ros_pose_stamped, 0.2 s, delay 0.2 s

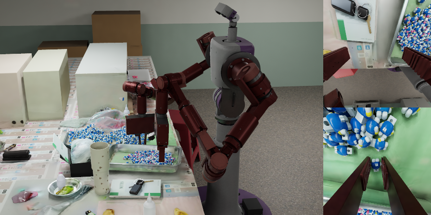R 433 27 13, 0 -1 -100, -99 -10 0, 17. L 380 393 151, 2 -2 -100, -4 -100 2, 92. Camera 526 1772 852, -10 -93 -34, -99 11 0
right_pose: {position: {x: 0.4326, y: 0.0266, z: 0.0126}, orientation: {x: 0.743, y: -0.669, z: 0.001, w: 0.004}}
right_gripper: {position: 0.0173}
left_pose: {position: {x: 0.3797, y: 0.3927, z: 0.1509}, orientation: {x: 1.000, y: -0.018, z: 0.009, w: 0.011}}
left_gripper: {position: 0.0920}

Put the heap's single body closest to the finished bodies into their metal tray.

right_pose: {position: {x: 0.4323, y: 0.0259, z: 0.0247}, orientation: {x: 0.743, y: -0.669, z: 0.001, w: 0.005}}
right_gripper: {position: 0.0129}
left_pose: {position: {x: 0.3795, y: 0.3926, z: 0.1509}, orientation: {x: 1.000, y: -0.018, z: 0.009, w: 0.010}}
